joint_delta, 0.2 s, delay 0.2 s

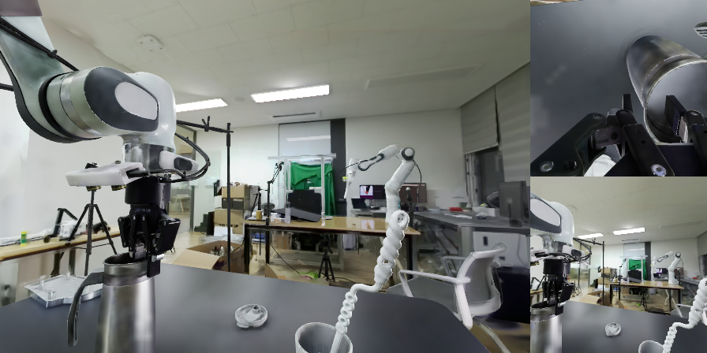R joints 10 -15 -5 -162 -3 146 7, 361 32 216, -1 -1 -100, 0 100 -1, 33. Camera 94 -330 352, 90 42 7, 43 -90 0

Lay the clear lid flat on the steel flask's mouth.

R501465495551508417489493
